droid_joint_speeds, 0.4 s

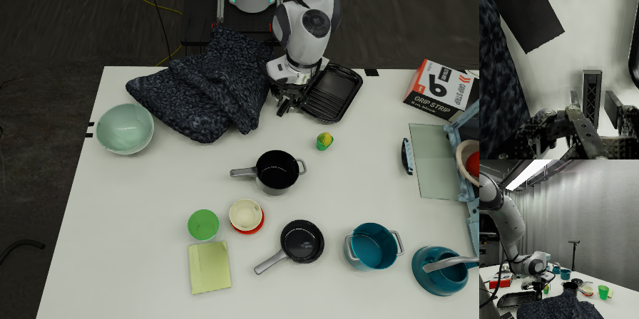R joints 8 26 3 -125 -10 148 51, 528 94 18, -6 -8 -99, 52 85 -10, 32. Camera 1143 -62 840, -45 1 -89, 0 100 1

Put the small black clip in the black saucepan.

[0.00, 0.00, 0.00, 0.00, 0.00, 0.00, 0.00, 1.00]
